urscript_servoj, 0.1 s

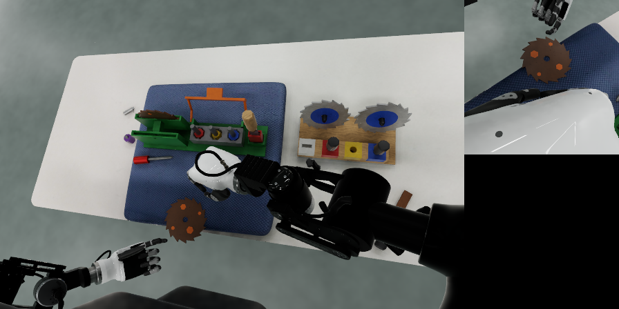R joints 69 -21 1 98 -86 9 -4, 273 58 161, -48 44 -76, 57 81 11, 0, tips -36 136 215, -32 151 203, -40 120 159, -60 125 150, -80 130 142. L joints -32 62 37 -112 -19 -8 -30, 146 183 57, 70 -72 -1, 0 1 -100, 23, tips 36 126 222, 32 165 208, 41 123 159, 61 128 151, 82 135 145. Camera 228 -136 745, 22 23 -95, 14 -97 -20
servoj([1.2050, -0.3664, 0.0195, 1.7095, -1.4962, 0.1492, -0.0648]) # right
rq_move(255) # right
set_thumb([-0.036, 0.136, 0.215]) # right
set_index([-0.032, 0.151, 0.203]) # right
set_middle([-0.040, 0.120, 0.159]) # right
set_ring([-0.060, 0.125, 0.150]) # right
set_little([-0.080, 0.130, 0.142]) # right
servoj([-0.5620, 1.0804, 0.6432, -1.9584, -0.3372, -0.1428, -0.5160]) # left
rq_move(191) # left
set_thumb([0.036, 0.126, 0.222]) # left
set_index([0.032, 0.165, 0.208]) # left
set_middle([0.041, 0.123, 0.159]) # left
set_ring([0.061, 0.128, 0.151]) # left
set_little([0.082, 0.135, 0.145]) # left

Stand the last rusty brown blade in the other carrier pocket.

set_thumb([-0.036, 0.135, 0.216]) # right
set_index([-0.032, 0.152, 0.203]) # right
servoj([-0.5474, 1.0722, 0.6326, -1.9562, -0.3467, -0.1347, -0.5174]) # left
rq_move(178) # left
